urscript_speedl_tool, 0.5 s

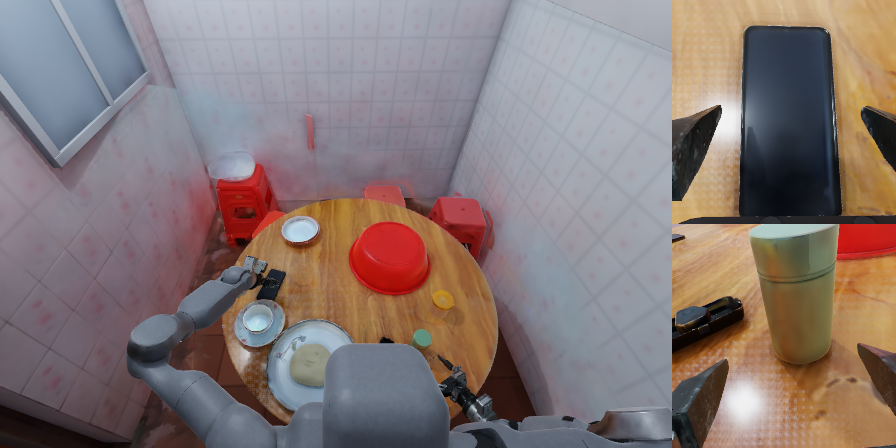R 339 1135 389, -45 35 82, 88 0 48, 88. L -295 1134 741, 16 82 55, 96 -1 -27, 88. Camera 1192, 0 72 69, 100 0 0

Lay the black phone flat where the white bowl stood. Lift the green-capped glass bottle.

speedl(in_tool([-0.001, 0.015, -0.003, 0.00, 0.00, 0.00]), a=5) # right
rq_move(0) # right
speedl(in_tool([0.006, 0.002, 0.009, 0.02, 0.01, -0.02]), a=5) # left
rq_move(0) # left
